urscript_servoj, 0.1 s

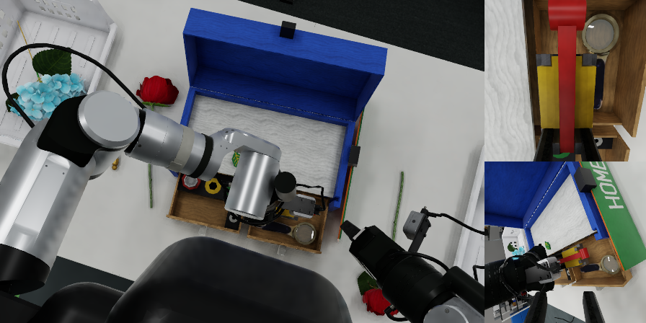R joints 5 -15 -19 -126 -66 80 -69, 261 -190 215, 43 63 -65, -24 -61 -75, 37. L joints -87 25 -97 -83 68 53 86, 289 -20 94, 1 -12 -99, -100 -9 0, 26. Camera 168 -9 1071, 19 6 -98, 30 -95 0
servoj([0.0870, -0.2651, -0.3230, -2.2042, -1.1537, 1.3970, -1.2115]) # right
rq_move(151) # right
servoj([-1.5209, 0.4444, -1.6978, -1.4481, 1.1888, 0.9234, 1.5016]) # left
rq_move(183) # left

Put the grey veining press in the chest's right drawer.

rq_move(149) # right
servoj([-1.4911, 0.4144, -1.7104, -1.3884, 1.1838, 0.8968, 1.5270]) # left
rq_move(255) # left
